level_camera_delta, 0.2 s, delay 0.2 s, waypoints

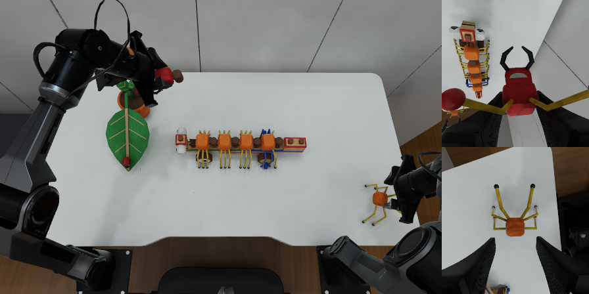R 445 719 165, -1 100 1, -26 1 -97, 58. L -129 550 403, 44 83 34, -24 -26 94, 40. Camera 854, 1 93 38, 100 -1 0

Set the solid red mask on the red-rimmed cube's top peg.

R499500501500500500501 L516537460496507502460
